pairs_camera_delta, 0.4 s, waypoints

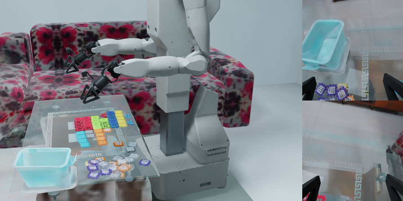R -534 -203 2181, -79 61 5, -33 -49 81, 89. L -326 -6 1668, -71 70 -9, -30 -19 93, 89. Base. Camera 882, 0 -94 -34

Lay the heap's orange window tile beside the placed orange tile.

base forward=+4 left=-1 turn_left=+0.0
